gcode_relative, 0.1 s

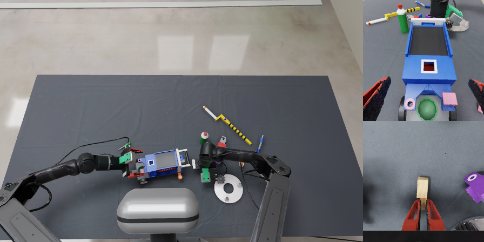R 402 -165 24, 1 0 -100, 5 -100 0, 10. L 389 121 150, 14 -85 -51, -99 -16 0, 96. Camera 65 -30 1208, 45 -3 -89, -3 -100 2

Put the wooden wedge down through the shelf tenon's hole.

T1 G91 G1 X0.0 Y0.1 Z12.7 A0.0 B0.0 C0.0 S0.0
T2 G91 G1 X0.0 Y0.0 Z0.0 A0.0 B0.0 C0.0 S97.5
